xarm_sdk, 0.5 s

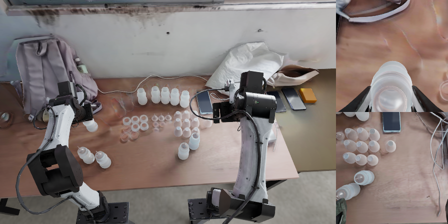R 267 -276 325, 48 -2 -88, 0 -100 2, 98. L 381 318 170, 39 9 -92, 22 -98 -1, 38. Camera -116 -43 933, 55 -2 -83, -5 -100 -1
right.set_servo_cartesian([267.2, -276.0, 325.1, 178.6, -28.6, 0.6])
right.set_gripper_position(850)
left.set_servo_cartesian([380.9, 318.2, 169.8, -179.6, -23.5, 12.7])
left.set_gripper_position(328)

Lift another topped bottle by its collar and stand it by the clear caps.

right.set_servo_cartesian([267.3, -275.9, 325.3, 178.6, -28.7, 0.6])
left.set_servo_cartesian([378.2, 277.0, 179.5, -179.6, -23.5, 6.5])
left.set_gripper_position(286)
